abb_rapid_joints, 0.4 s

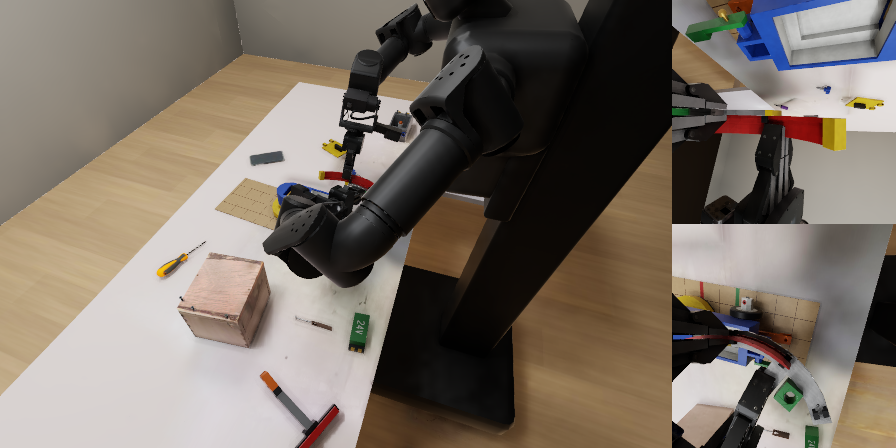R joints -60 -51 88 -125 42 -18 61, 277 -51 199, 7 32 -95, -12 94 31, 4. L joints -51 51 -90 -99 119 45 -18, 222 9 186, -31 -90 -31, -4 -32 95, 7. Camera 57 743 851, 21 -65 -73, -95 -31 0
T_ROB_R: MoveAbsJ [-59.7,-51.4,88.3,-125.1,41.5,-17.9,60.6], vmax, fine, tool0;
T_ROB_R: g_MoveTo 4.2;
T_ROB_L: MoveAbsJ [-50.6,50.9,-90.1,-98.6,118.9,45.3,-17.8], vmax, fine, tool0;
T_ROB_L: g_MoveTo 7.1;

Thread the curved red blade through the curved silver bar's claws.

T_ROB_R: MoveAbsJ [-57.0,-53.1,88.3,-128.6,41.9,-11.4,61.4], vmax, fine, tool0;
T_ROB_R: g_MoveTo 0.0;
T_ROB_L: g_MoveTo 0.0;
